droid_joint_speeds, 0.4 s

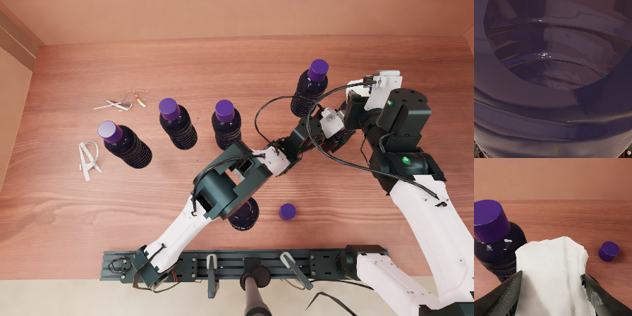R joints 0 69 45 -4 2 1, 388 -261 234, 88 -5 -47, -5 -100 0, 44. L joints -51 146 89 47 13 2, 389 -280 78, 43 -89 -17, -90 -44 2, 75. Camera 58 28 787, 31 1 -95, -2 -100 -2

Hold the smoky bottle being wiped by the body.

[-0.17, 0.02, 0.03, -0.01, -0.15, -0.08, 0.56, 0.00, 0.00, 0.00, 0.00, 0.00, 0.00, 0.24]
